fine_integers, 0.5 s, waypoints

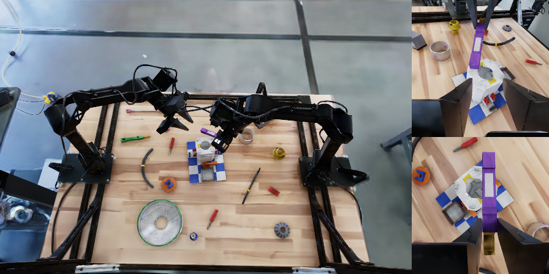R 77 -58 188, 5 33 -94, 85 -50 -13, 16. L 126 73 190, -40 -74 -54, -91 40 13, 35. Camera -314 6 1024, 42 0 -91, 1 -100 1
7658,-5785,18754,-24993,-13917,-2987,1572,12600,7283,18956,12644,-17822,5301,3473

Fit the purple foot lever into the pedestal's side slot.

7279,-5016,19143,-24330,-14721,-2691,0,12604,7284,18952,12656,-17824,5293,3414
